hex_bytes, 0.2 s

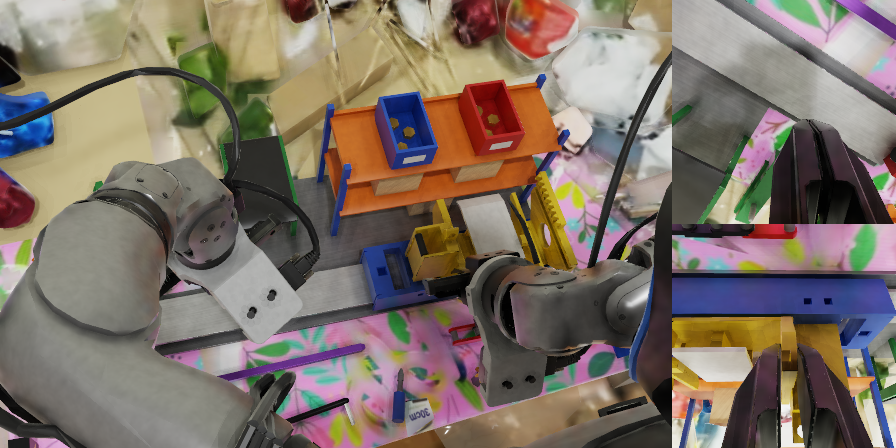R 180 641 272, -11 87 49, -97 1 -24, 7. L -38 653 260, 11 99 2, -72 9 -69, 0. Camera 715, 9 89 45, 100 -10 0

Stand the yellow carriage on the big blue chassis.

80D7FC80C800800800FFF800800800800800800FFF
